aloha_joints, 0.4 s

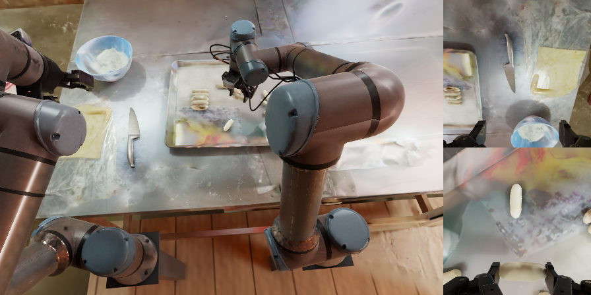R joints 98 -68 101 -122 -90 45, 563 -92 84, 0 0 -100, 59 81 0, 58. L joints 72 -126 113 -102 -81 -14, 373 371 405, 46 2 -89, 1 100 3, 87. Camera -108 19 927, 47 -3 -88, -8 -100 -1
[1.252, -2.196, 1.967, -1.777, -1.408, -0.252, 1.00, 1.713, -1.190, 1.759, -2.136, -1.563, 0.788, 0.66]

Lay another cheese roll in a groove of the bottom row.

[1.252, -2.196, 1.967, -1.777, -1.408, -0.252, 1.00, 1.887, -0.908, 1.332, -1.990, -1.563, 0.528, 0.21]
